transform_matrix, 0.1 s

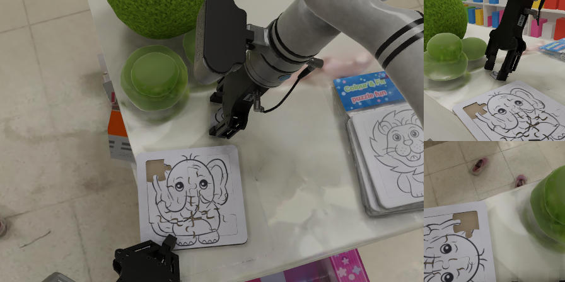R 496 -47 15, 12 36 -93, 95 -32 0, 45. L 344 66 13, 61 -65 -45, -73 -69 0, 0. Camera 125 79 839, 37 -12 -92, -30 -95 0
right matrix: 0.293 0.949 0.118 0.496 0.879 -0.316 0.358 -0.047 0.377 -0.001 -0.926 0.015; gripper: 0.045
left matrix: 0.305 -0.728 0.614 0.344 -0.325 -0.686 -0.651 0.066 0.895 -0.001 -0.446 0.013; gripper: 0.000

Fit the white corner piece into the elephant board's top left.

right matrix: 0.293 0.949 0.117 0.496 0.882 -0.315 0.351 -0.047 0.370 0.000 -0.929 0.014; gripper: 0.026
